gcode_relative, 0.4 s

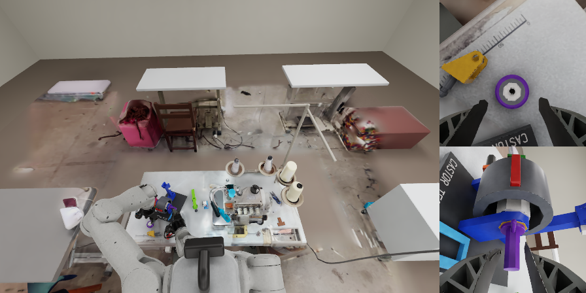R 396 239 88, 86 43 -29, 39 -15 91, 28. L 357 388 57, -21 17 -96, 64 77 0, 58. Camera -71 -56 1216, 66 -2 -75, -5 -100 -2

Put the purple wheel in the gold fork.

T1 G91 G1 X0.0 Y0.0 Z0.0 A0.0 B0.0 C0.0 S29.5
T2 G91 G1 X-2.4 Y2.9 Z-13.2 A-0.3 B-0.3 C-0.4 S59.6
